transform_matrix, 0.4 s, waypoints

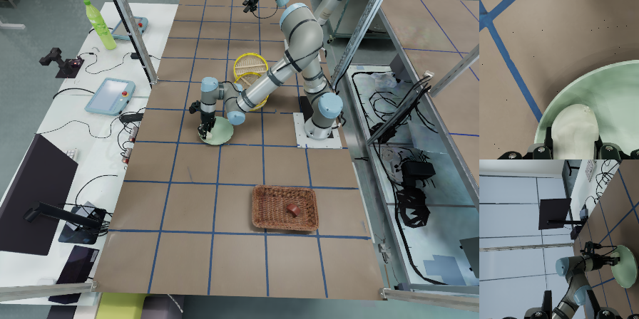R 436 -97 422, 53 82 -21, -11 -18 -98, 35. L 632 445 30, 14 26 -96, -47 -83 -29, 35. Camera 447 1126 1014, 0 -48 -88, -100 -3 2
right matrix: 0.840 -0.114 0.530 0.436 -0.542 -0.178 0.821 -0.097 0.000 -0.977 -0.211 0.422; gripper: 0.035
left matrix: 0.871 -0.471 0.138 0.632 -0.491 -0.832 0.259 0.445 -0.007 -0.293 -0.956 0.030; gripper: 0.035

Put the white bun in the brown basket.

right matrix: 0.840 -0.114 0.530 0.436 -0.542 -0.178 0.821 -0.097 0.001 -0.977 -0.212 0.422; gripper: 0.036
left matrix: 0.871 -0.471 0.140 0.616 -0.492 -0.832 0.258 0.464 -0.006 -0.294 -0.956 0.117
